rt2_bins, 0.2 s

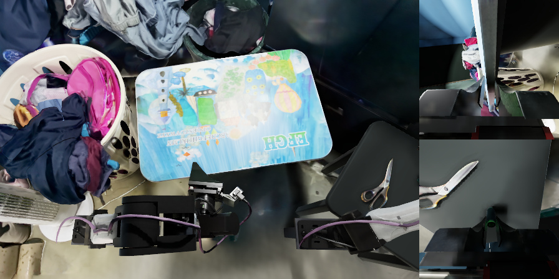R 163 -649 478, 20 15 -97, 57 -82 -1, 21. L 185 73 539, 97 -7 -21, -21 1 -98, 23. Camera 4 -8 1355, 32 5 -95, 2 -100 -5

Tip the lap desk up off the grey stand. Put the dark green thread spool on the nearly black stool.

0 128 128 128 128 127 129 255 128 128 128 128 128 128 255
